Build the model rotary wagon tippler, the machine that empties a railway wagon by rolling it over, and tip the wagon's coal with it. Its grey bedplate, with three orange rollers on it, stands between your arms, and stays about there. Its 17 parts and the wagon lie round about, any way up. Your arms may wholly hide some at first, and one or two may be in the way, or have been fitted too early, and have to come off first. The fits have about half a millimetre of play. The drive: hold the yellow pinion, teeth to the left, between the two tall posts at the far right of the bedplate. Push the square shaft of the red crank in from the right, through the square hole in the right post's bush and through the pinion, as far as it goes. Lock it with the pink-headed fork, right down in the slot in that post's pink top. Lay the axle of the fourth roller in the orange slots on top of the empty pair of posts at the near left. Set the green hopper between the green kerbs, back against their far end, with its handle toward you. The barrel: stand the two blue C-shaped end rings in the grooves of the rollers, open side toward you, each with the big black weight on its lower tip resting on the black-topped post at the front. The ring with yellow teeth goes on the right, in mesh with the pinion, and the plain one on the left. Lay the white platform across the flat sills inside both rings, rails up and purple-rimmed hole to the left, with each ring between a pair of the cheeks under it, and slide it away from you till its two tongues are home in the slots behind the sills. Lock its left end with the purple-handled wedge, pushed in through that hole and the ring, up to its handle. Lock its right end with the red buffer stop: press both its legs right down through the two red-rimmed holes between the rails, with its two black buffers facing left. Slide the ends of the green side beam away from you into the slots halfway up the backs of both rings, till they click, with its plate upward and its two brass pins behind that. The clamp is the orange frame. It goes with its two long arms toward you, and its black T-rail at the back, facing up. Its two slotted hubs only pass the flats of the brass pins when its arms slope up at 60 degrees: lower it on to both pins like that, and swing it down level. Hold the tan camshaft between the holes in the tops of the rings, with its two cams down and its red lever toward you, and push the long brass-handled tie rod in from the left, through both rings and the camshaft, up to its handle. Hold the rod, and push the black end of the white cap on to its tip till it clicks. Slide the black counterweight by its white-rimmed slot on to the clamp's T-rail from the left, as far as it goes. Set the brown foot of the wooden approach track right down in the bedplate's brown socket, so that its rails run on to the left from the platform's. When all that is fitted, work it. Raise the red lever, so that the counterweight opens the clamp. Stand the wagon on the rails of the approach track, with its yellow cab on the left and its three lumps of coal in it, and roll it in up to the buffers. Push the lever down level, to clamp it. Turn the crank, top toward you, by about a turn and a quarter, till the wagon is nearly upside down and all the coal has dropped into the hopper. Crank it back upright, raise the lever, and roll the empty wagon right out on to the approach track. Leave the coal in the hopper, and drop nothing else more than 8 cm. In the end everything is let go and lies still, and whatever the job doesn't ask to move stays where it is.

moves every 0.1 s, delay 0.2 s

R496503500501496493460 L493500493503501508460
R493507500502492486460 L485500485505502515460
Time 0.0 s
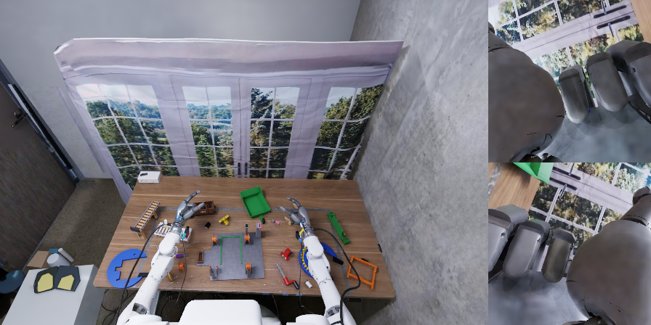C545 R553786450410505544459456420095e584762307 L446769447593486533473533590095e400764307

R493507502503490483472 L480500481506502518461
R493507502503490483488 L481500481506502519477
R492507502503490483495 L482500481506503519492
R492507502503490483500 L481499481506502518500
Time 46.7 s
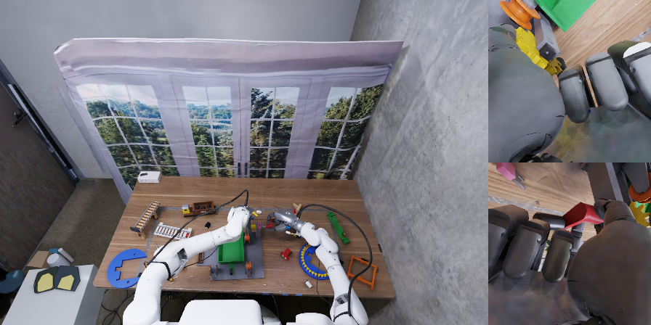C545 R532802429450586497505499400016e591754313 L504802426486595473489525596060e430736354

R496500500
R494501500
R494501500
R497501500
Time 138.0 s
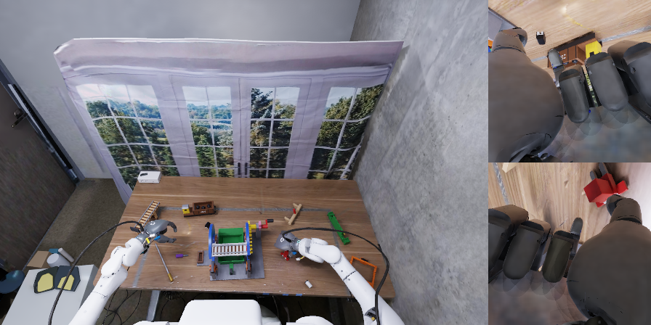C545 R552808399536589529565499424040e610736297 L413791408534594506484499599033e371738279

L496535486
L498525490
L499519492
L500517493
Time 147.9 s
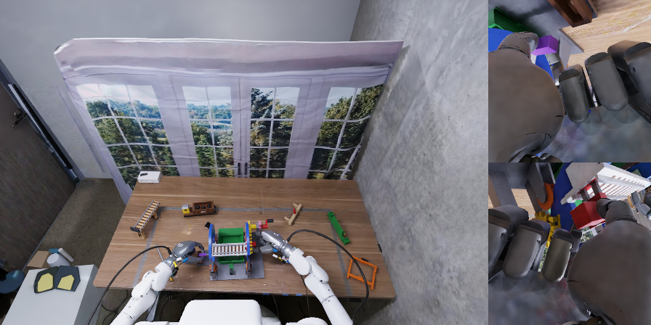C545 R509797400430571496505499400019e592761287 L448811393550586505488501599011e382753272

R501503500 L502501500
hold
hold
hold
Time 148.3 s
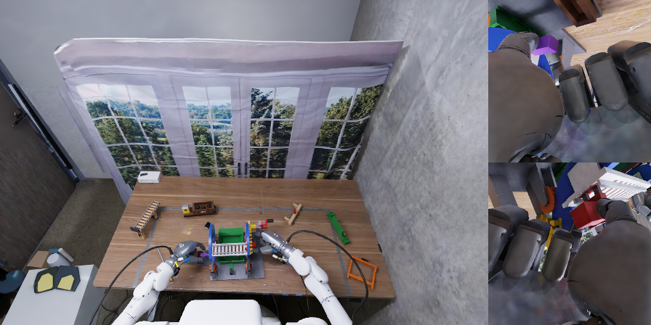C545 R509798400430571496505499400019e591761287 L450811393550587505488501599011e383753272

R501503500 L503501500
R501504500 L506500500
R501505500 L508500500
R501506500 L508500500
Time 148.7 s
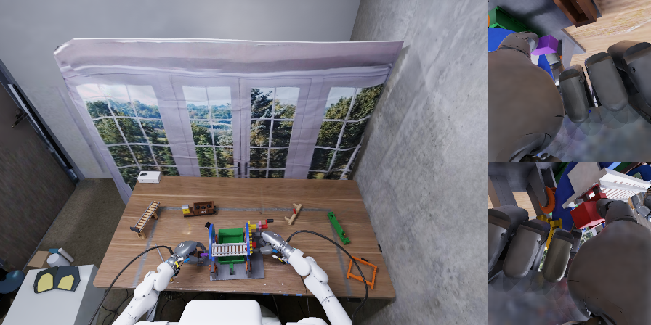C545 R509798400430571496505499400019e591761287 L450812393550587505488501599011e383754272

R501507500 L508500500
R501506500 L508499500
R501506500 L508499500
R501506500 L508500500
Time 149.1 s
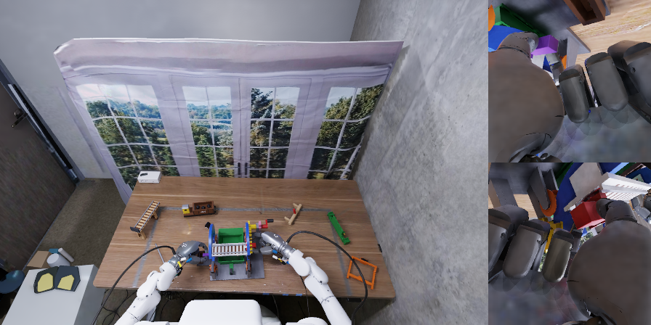C545 R509800400430571496505499400019e591762288 L453812393550587505488501599011e384755273

R501505500 L505500500
R501503500 L503499500
R501503500 L503499499
R501503500 L503499499
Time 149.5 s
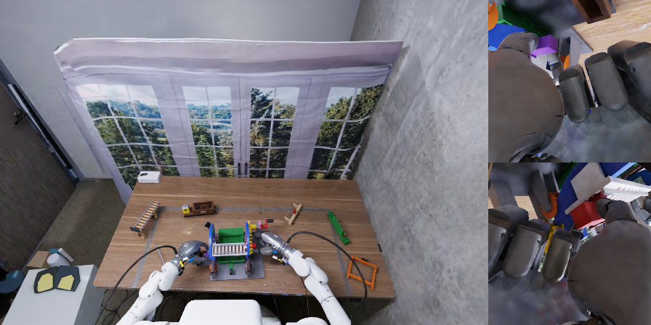C545 R509800400429571496505499400019e591762288 L455812394549587505488501599011e384755273

R501503500 L503499499
R501503500 L503499499
R501503500 L503499499
R501503500 L503499499
R501503500 L503499499
R501503500 L503499499
R501503500 L503499499
R501503500 L503499499
R501503500 L503499499
R501502500 L502499499
L501499499
R501502500499500499519 L502499499500500500519
R501502500499500499519 L502500499500500500519
R501501500499500499514 L502500499500500499513
R499498499 L498501500
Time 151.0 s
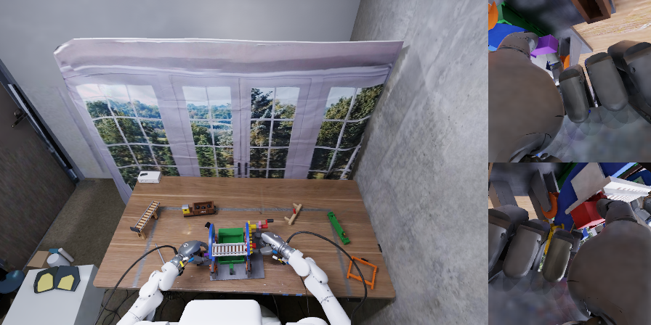C545 R509801400430571496505498400025e591762288 L455811394549587505488501599018e384755273

R499497499 L497501501
R499498500 L498501501
hold
hold
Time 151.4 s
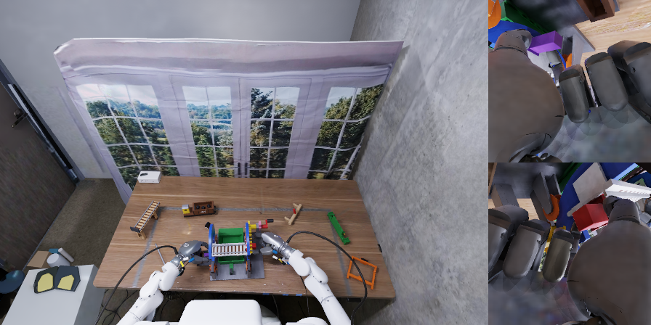C545 R509801400430571495505498400032e591762288 L455811394550586505488501599024e385755273

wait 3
R512488500 L494489499
R523476501 L488479499
R533480508499505498500 L487476503501501498500
R535492511498509495500 L490478506501501496500
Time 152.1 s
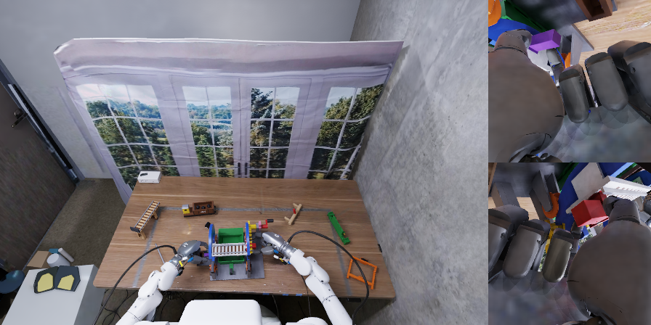C545 R512798400430571494505497400033e592760287 L454809393550586505487502599024e384755273

R533499509497509495500 L491482507501501496500
R532499509497509495491 L493485511501501494540
R533500511496511494491 L496486515501502491540
R533500511496511494500 L496485518501502490540
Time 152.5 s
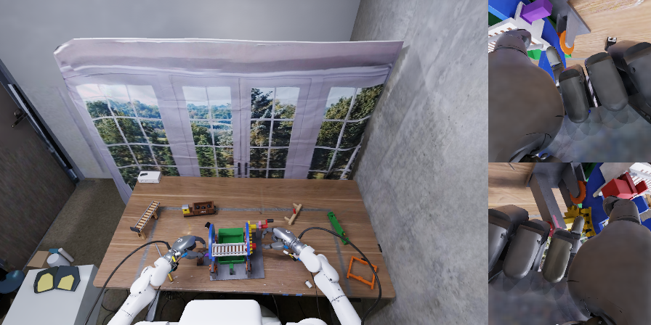C545 R525795404434575500494494400031e597756284 L451800396556583505489501599035e382752273

R532500511497510494500 L496486518501502490533
R534501512496510494500 L496486517501502490519
R534500512496510494500 L497487517501502490506
R533499512497511494500 L498487517501502490500
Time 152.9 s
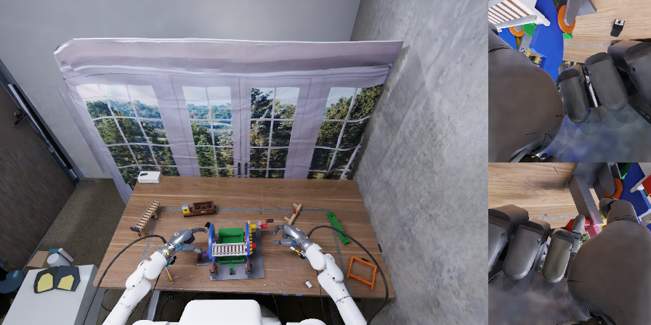C545 R539796409441581505477489403025e599754282 L449794402568573505492501600090e383754278

R533500512497511494500 L499487517501502490500
R532501512496510495500 L498487517501502490500
R533500513496510494500 L499493510501501495500
R533498514497511494500 L500499503
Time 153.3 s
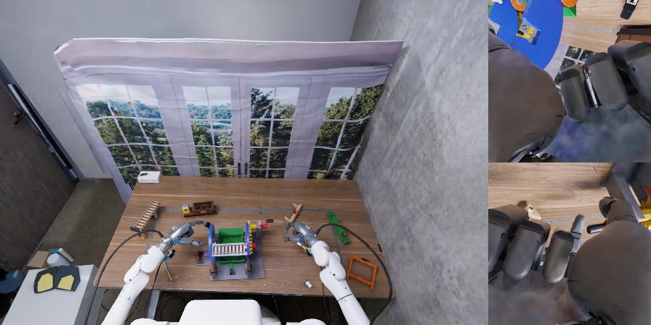C545 R553797414449586508462486409025e601752283 L449788409578562504495500600093e385757285

R532498514497510494500
R531499514497510494500e506493513
R533500514497510494500
R533501513496510494500
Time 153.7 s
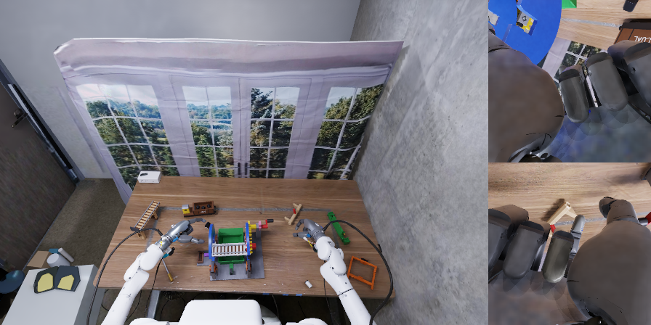C545 R567798419458590510447484417025e602751287 L448787410580560504495500600093e386757287

R533501513496511494500
R532500515496511494500
R532501514496510494500
R533501515497510494500
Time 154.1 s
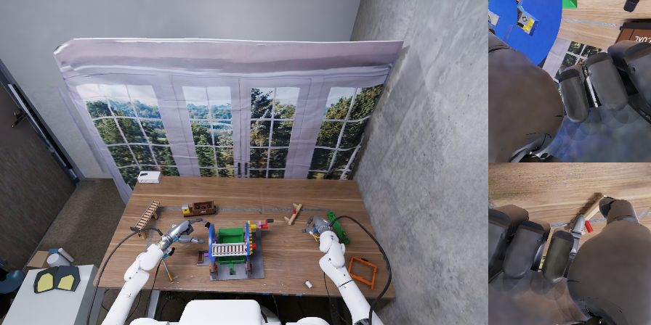C545 R581798424467594510433485427025e603748293 L448787410580560504495500600093e386757287

R534501515497511494500
R532501514496511494500
R532500514496510494500
R533500515496510494500
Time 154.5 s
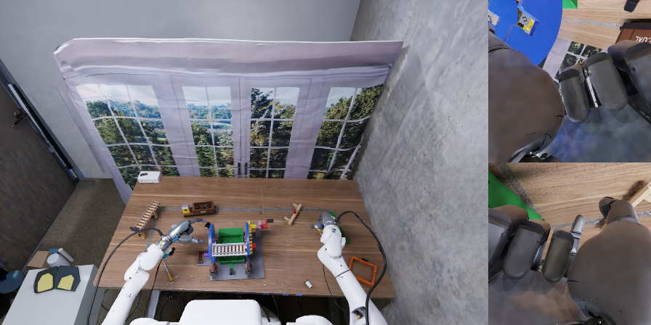C545 R595799430477597509421487439025e603747302 L448787410580560504495500600093e386757287

R534501515496511494500
R532501515496511494500
R531502515496510495500
R529501514497510495500
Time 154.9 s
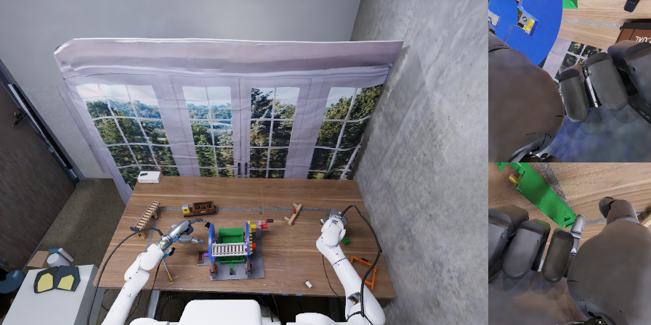C545 R609800435487599506412491453025e601744312 L448787410580560504495500600093e386757287

R519500509498507497500
R513500508498505497500
R516501507498505497500
R515501507498505498500
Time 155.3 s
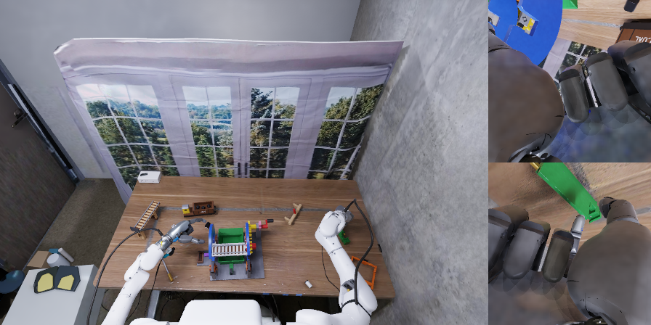C545 R619800439493600503407495464025e598742322 L448787410580560504495500600093e386757287

R512501506498504498500
R509501505499503498500
R507501504499502498500
R507501503499502499500
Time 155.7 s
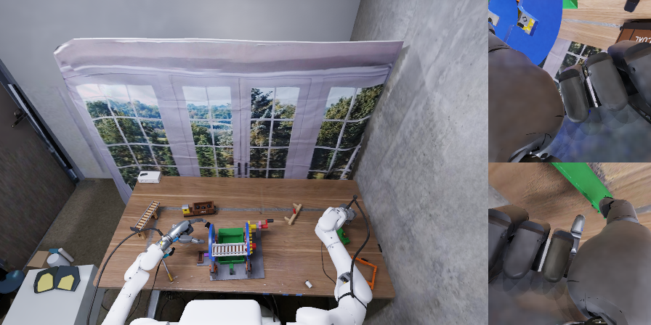C545 R625801441497600501405497470025e595741327 L448787410580560504495500600093e386757287

R506500503499502499500
R506501503499502499500
R505501503499502499500
R502501502
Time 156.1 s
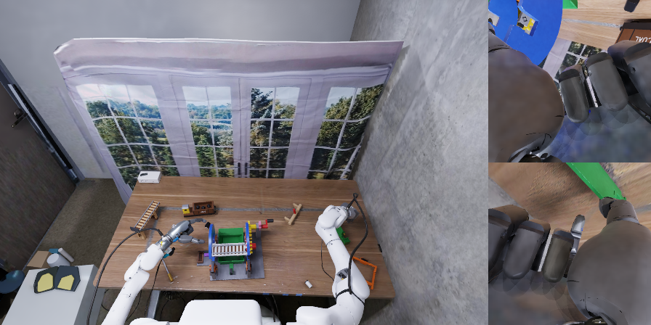C545 R628801442499600500404499473025e594740330 L448787410580560504495500600093e386757287

hold
hold
hold
hold
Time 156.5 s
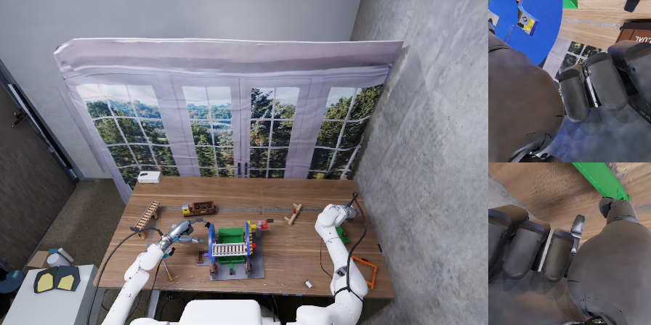C545 R629801443499600499403499474025e592740332 L448787410580560504495500600093e386757287

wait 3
R499511500
R499520500498501500500
R497523499
R499517500
R500513500499500500500
R500512499
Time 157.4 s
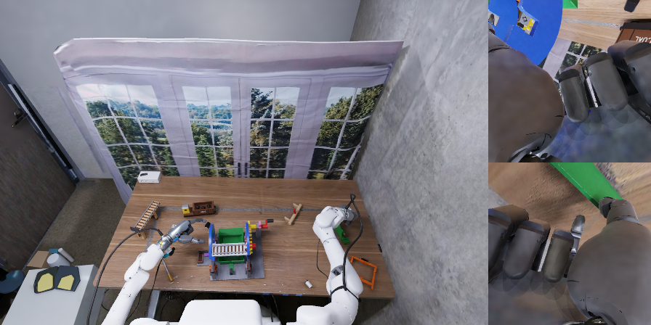C545 R628808443500600497403499475025e589741333 L448787410580560504495500600093e386757287

R499509500
R499505501
R499505500
R500506500
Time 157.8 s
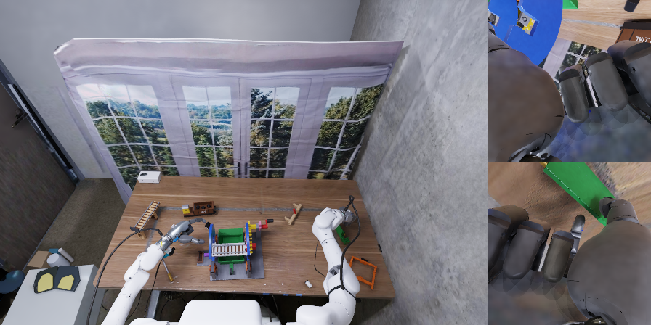C545 R628812443500600496403499475025e587742334 L448787410580560504495500600093e386757287

R499508500
R500509499
R500506499
R500503499500500500475
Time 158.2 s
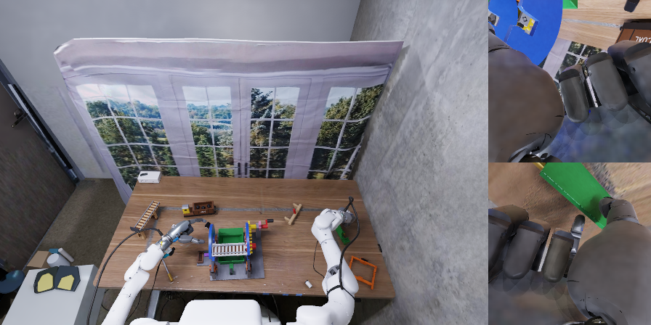C545 R628814443500600496403499475025e586743334 L448787410580560504495500600093e386757287

R500501500500500500475
hold
hold
hold
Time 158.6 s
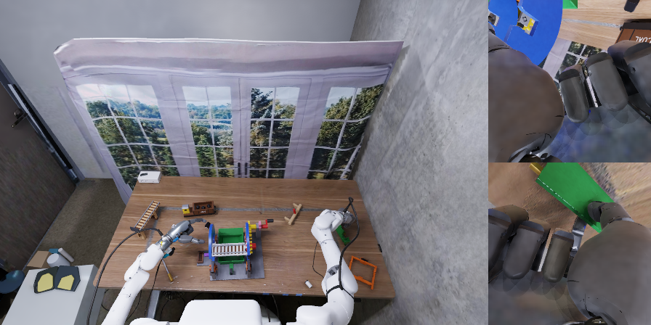C545 R628815443500600496403499475003e586743334 L448787410580560504495500600093e386757287

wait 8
R499483500
R499464500
R510445502
R518435504503499499500
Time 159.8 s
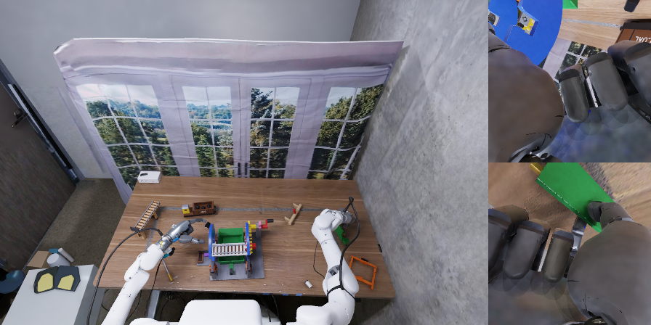C545 R627813442498600494403497476003e588742334 L448787410580560504495500600093e386757287

R517433499503497500500
R511433496503496502500
R501434492504495504500
R493434489504493504500
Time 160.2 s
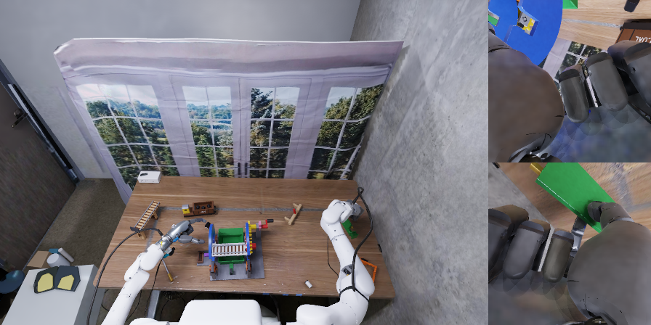C545 R631791440497600495404495473003e598734330 L448787410580560504495500600093e386757287

R484440484504491505500
R477445481504489507500
R470452478503488507500
R467455476503488507500
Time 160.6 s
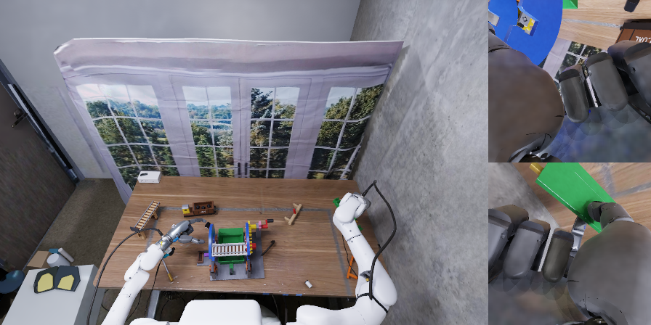C545 R626769434487599497408487462003e608724320 L448787410580560504495500600093e386757287

R468466479502489506500
R474474482502490504500
R475479483501491504500e503502485
R484485488501495502500e500506492
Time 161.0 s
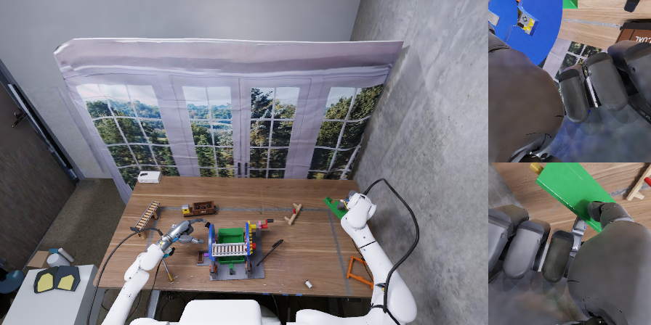C545 R613755425477597496418478447003e614718310 L448787410580560504495500600093e386757287

R482486490501494502500
R475485487500492503500
R471483484500491504500
R482486490501494502500
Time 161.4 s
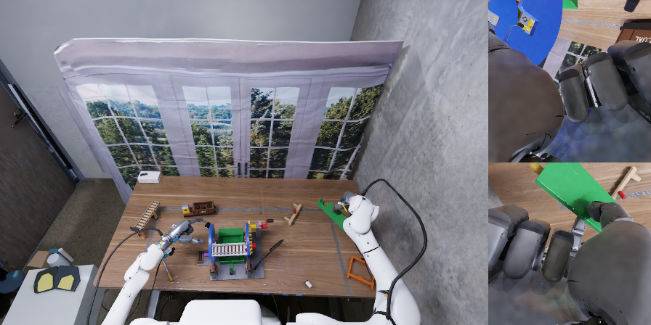C545 R603750419472596493425473439003e615718305 L448787410580560504495500600093e386757287

R481488490501494501500
R474489487500492502500
R469488484499490503500
R480491490500494502500
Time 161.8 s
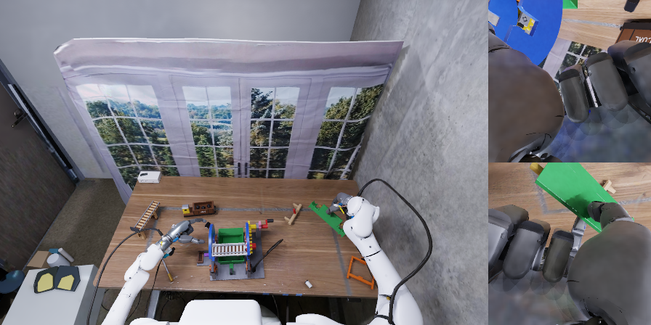C545 R594746414469594489433470432003e615719303 L448787410580560504495500600093e386757287

R479492491500494501500
R473492487499492502500e502492497
R468491485499491502500e503490496
R481492491500494500500
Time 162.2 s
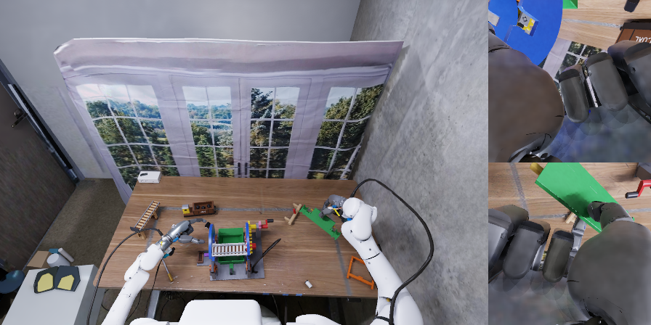C545 R583744408466592482442465426003e615719302 L448787410580560504495500600093e386757287

R480494490499494500500
R473494487499492501500
R467494485499491501500
R478495491499494500500e501489501
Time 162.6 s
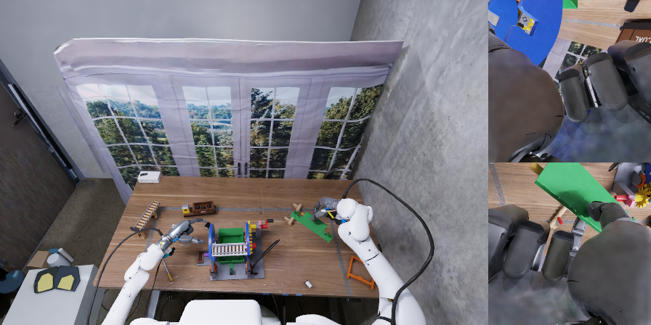C545 R573743403466591476451461422003e616716301 L448787410580560504495500600093e386757287

R478496491499494500500e502486502
R474496489498493499500
R468498485497491500500
R479497492499494499500
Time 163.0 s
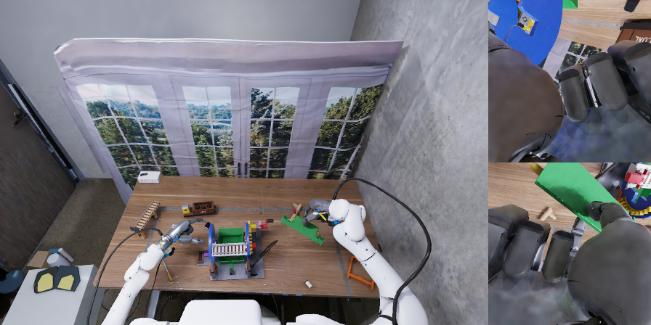C545 R562742397467589469461457418003e616714302 L448787410580560504495500600093e386757287

R479498492499494499500
R473499489498493499500
R468500486498491499500
R477499491499494499500
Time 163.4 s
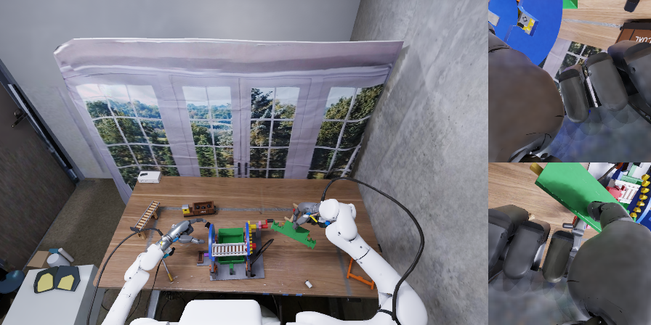C545 R551742392470588462469454417003e616711306 L448787410580560504495500600093e386757287

R477500491499494499500
R472501490498493499500
R466503487497491499500
R477501492499494499500e497491514
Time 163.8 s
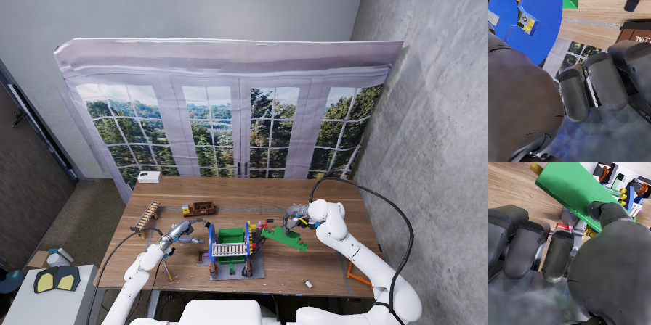C545 R540744387474586456478450416003e615711312 L448787410580560504495500600093e386757287

R477501492499495499500e497489514
R475503491498495498500
R467506487497492498500
R478503492499494498500
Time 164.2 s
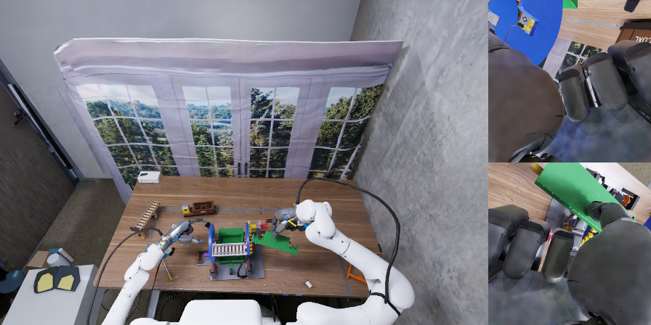C545 R529745383479584450485447417003e612710319 L448787410580560504495500600093e386757287

R478504492499495498500e493489517
R473507492498495498500e490488522
R468509488497493498500
R478505493499495498500
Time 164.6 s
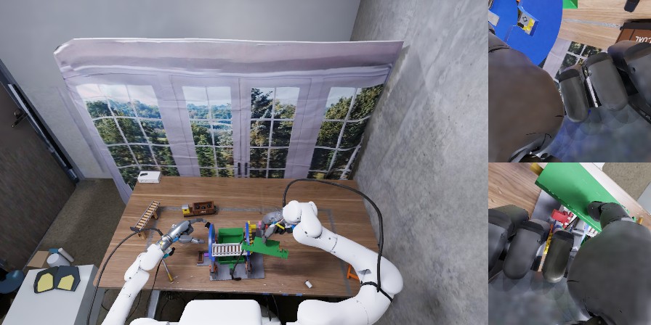C545 R519748378485582445491443418003e608711329 L448787410580560504495500600093e386757287

R479507494499496498500
R474510493498495498500e485490522
R469514489497494498500e481488525
R482508496499497498500
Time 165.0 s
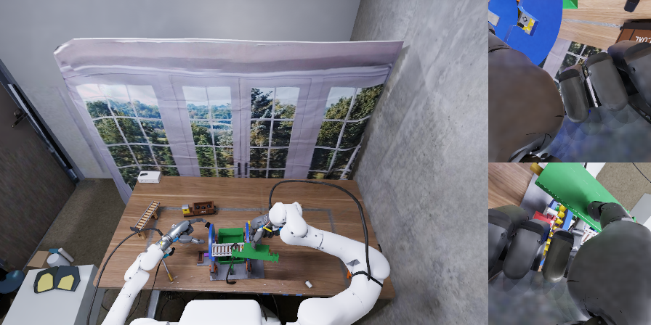C545 R508752374491580441497440420003e602710338 L448787410580560504495500600093e386757287

R481510497499497498500
R475514497499497498500
R470518493498496498500e475494522
R481512496499498498500e485489514
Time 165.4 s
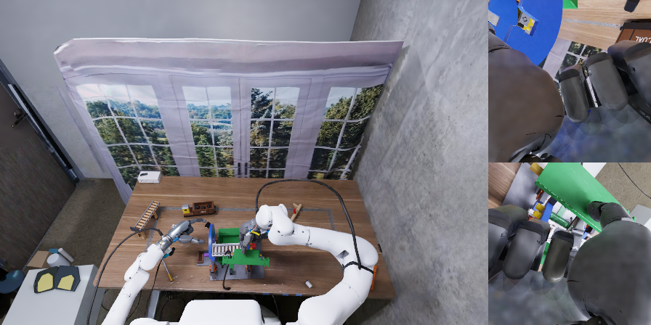C545 R497757371497578438500438422003e595708346 L448787410580560504495500600093e386757287

R484513500500498498500
R479519501500498499500
R475525497499498499500
R484518498
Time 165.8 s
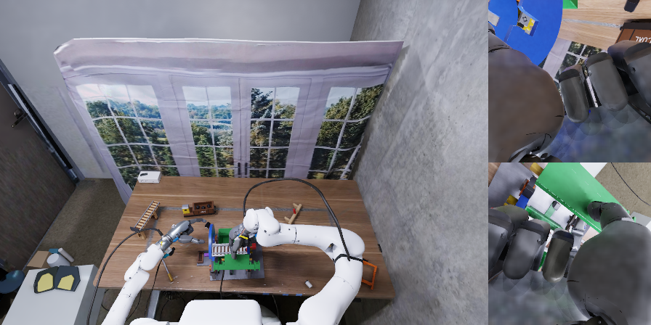C545 R488763369501577436503436423003e587708352 L448787410580560504495500600093e386757287

R492521504501500499500e492505504
R494529512503501499500e495508501
R495533510503500499500
R497522520508500500500
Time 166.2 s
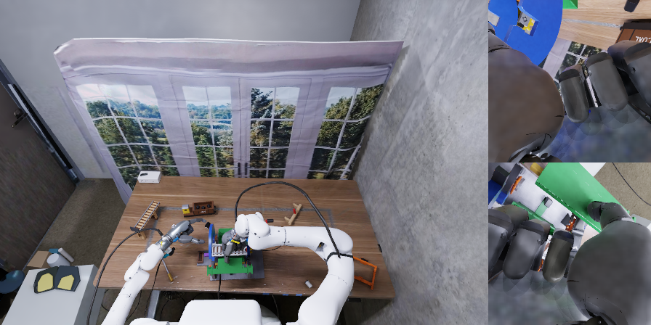C545 R481772369503577436504436423003e580712355 L448787410580560504495500600093e386757287

R499510532513501500500
R501502528511501500500
R501499528511500500500
R500497533514500500500
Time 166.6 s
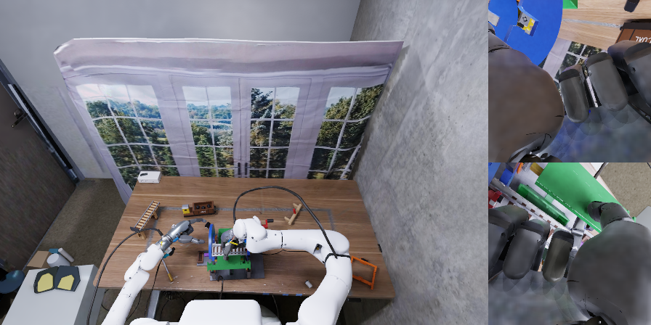C545 R479780377503583445504445417003e579715355 L448787410580560504495500600093e386757287

R502496530512501500500
R502498523513501501500
R502500522516501501500
R502501513511500500500
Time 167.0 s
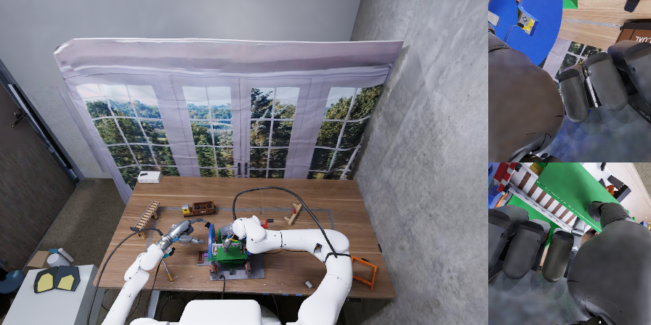C545 R479780387502591459504459409003e579714355 L448787410580560504495500600093e386757287

R501503509511500500500
R501501513514501500500
R501503509512500500500
R501502504507500500500
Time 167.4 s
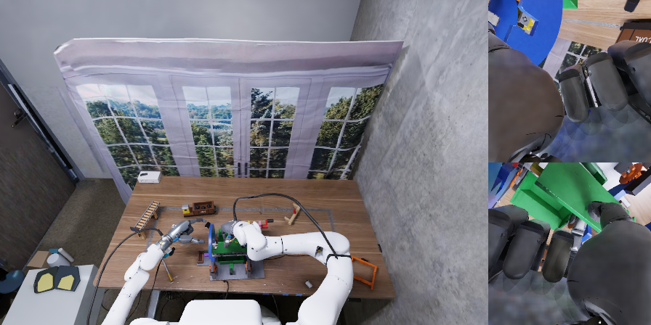C545 R479780394501597477504477403003e580716354 L448787410580560504495500600093e386757287

R502501504506500500500
R502501507508500500500
R502501508509500500500
R502501507509500501500
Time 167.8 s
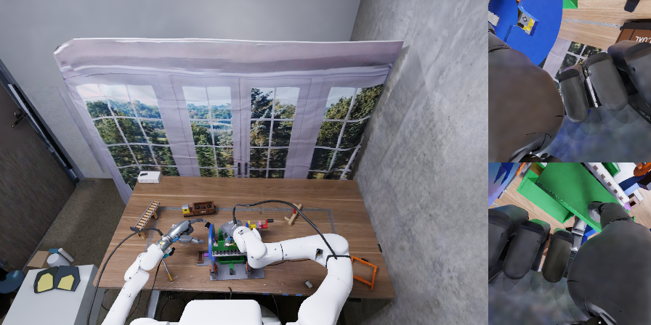C545 R478781396501599488504488401003e580718353 L448787410580560504495500600093e386757287

R501501506508500501500
R502500503504501500500
R502499501
R502499501
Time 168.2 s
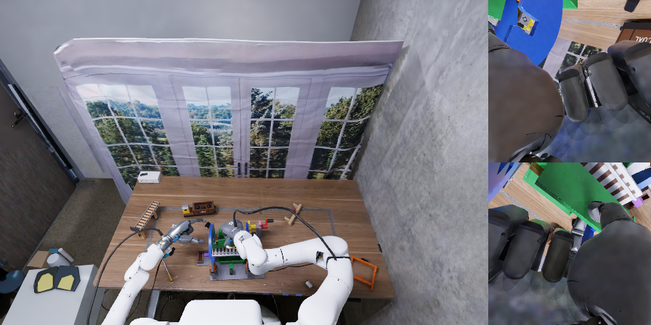C545 R478782399500600498505498400003e581720352 L448787410580560504495500600093e386757287

R502499501
R502498501
R501498501
R501499501
hold
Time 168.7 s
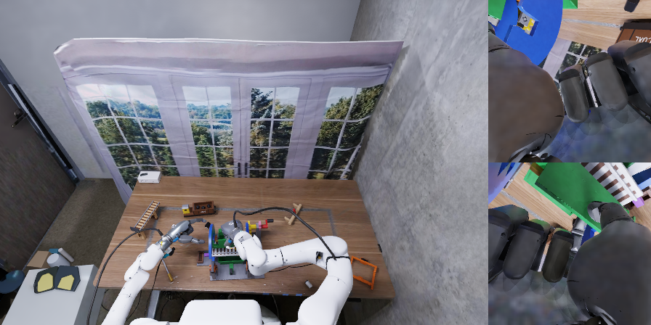C545 R479782398500600499504499400003e580720353 L448787410580560504495500600093e386757287

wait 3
R500499501503501500500
R500499501505503499500
R499501499505503499500
R497501498505502499500
